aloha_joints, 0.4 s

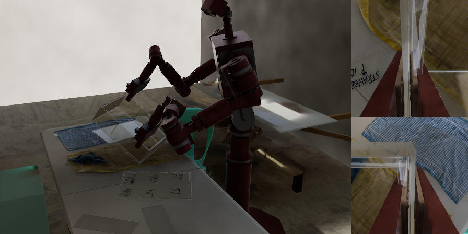R joints 159 -102 -110 -83 -17 114 36, 580 -196 270, 54 -24 -81, -40 -92 0, 3. L joints 16 78 6 -101 -31 74 -74, 505 101 128, 49 -22 -85, -40 -92 0, 2. Base. Head 22 60. Camera 302 1953 951, 1 -94 -34, -100 -1 0
[0.276, 1.369, 0.100, -1.754, -0.535, 1.286, -1.293, 0.03, 2.775, -1.784, -1.915, -1.453, -0.296, 1.992, 0.629, 0.03, 0.000, 0.000, 0.000, 0.391, 1.050]

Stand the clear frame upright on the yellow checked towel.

[0.346, 1.379, 0.130, -1.780, -0.333, 1.331, -1.423, 0.00, 2.756, -1.768, -1.969, -1.536, -0.298, 1.952, 0.601, 0.00, 0.000, 0.000, 0.000, 0.391, 1.049]
